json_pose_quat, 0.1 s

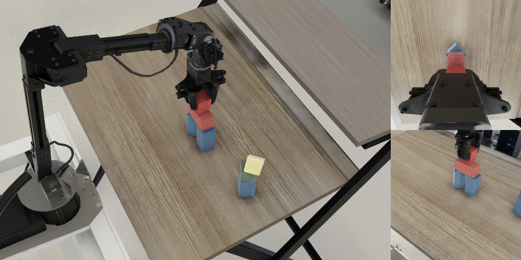R 323 29 119, -1 0 -100, 100 -1 -1, 28. Camera -14 -598 870, 30 57 -76, 89 -45 1
{"arm": {"position": [0.323, 0.029, 0.119], "rotation": [0.001, -0.712, -0.702, 0.003], "gripper": 0.028}}

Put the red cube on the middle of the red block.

{"arm": {"position": [0.324, 0.028, 0.113], "rotation": [0.005, -0.712, -0.702, 0.005], "gripper": 0.000}}
